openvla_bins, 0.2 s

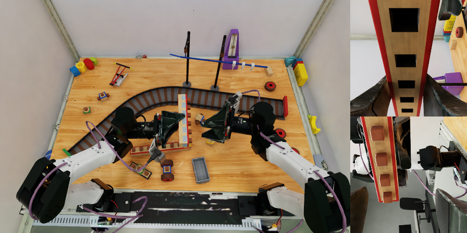R 101 41 815, -97 -15 20, 8 55 83, 70. L 21 14 810, 100 -1 -2, 2 52 86, 31. Camera 953, -2 -51 -86

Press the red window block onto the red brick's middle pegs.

125 128 126 128 126 128 205 129 129 127 130 129 129 54
